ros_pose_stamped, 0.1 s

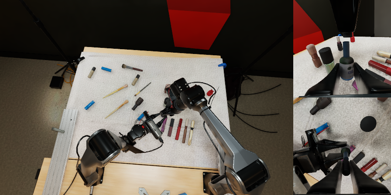R 299 -53 140, -2 24 -97, 49 -85 -22, 13. L 297 -31 68, 66 -75 -8, -75 -64 -15, 24. Camera 80 47 904, 35 2 -94, 8 -100 1
right_pose: {position: {x: 0.2985, y: -0.0525, z: 0.1398}, orientation: {x: -0.961, y: -0.251, z: -0.020, w: 0.118}}
right_gripper: {position: 0.0130}
left_pose: {position: {x: 0.2975, y: -0.0306, z: 0.0677}, orientation: {x: 0.646, y: -0.353, z: 0.637, w: 0.231}}
left_gripper: {position: 0.0236}

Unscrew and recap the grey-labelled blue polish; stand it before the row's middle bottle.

right_pose: {position: {x: 0.2995, y: -0.0508, z: 0.1357}, orientation: {x: -0.961, y: -0.251, z: -0.019, w: 0.119}}
right_gripper: {position: 0.0000}
left_pose: {position: {x: 0.2974, y: -0.0306, z: 0.0676}, orientation: {x: 0.645, y: -0.353, z: 0.637, w: 0.231}}
left_gripper: {position: 0.0000}
